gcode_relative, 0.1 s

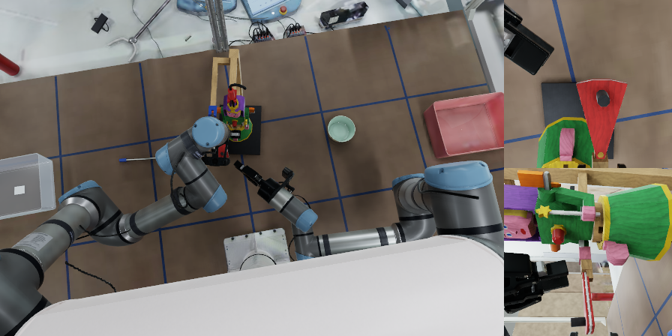R 367 7 275, 77 63 -10, -7 -7 -100, 31. L 478 44 313, 25 -6 -97, 23 97 0, 30. Camera 155 -8 1347, 18 -3 -98, -18 -98 -1

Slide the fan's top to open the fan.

T1 G91 G1 X-8.5 Y-7.1 Z0.6 A0.0 B0.0 C0.0 S31.1
T2 G91 G1 X-5.8 Y1.8 Z10.4 A0.2 B0.9 C0.0 S23.1
